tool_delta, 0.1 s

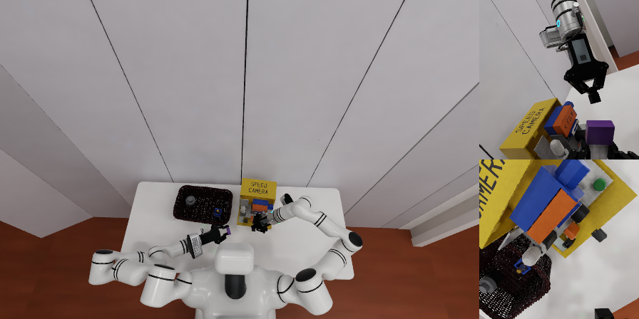R 79 1233 382, -54 84 0, 51 33 -80, 0. L -47 1226 362, 85 31 43, 24 50 -83, 26. Camera 1435, 1 85 52, 100 -1 0

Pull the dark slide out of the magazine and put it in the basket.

R521506503502520477500 L477485486492481526474
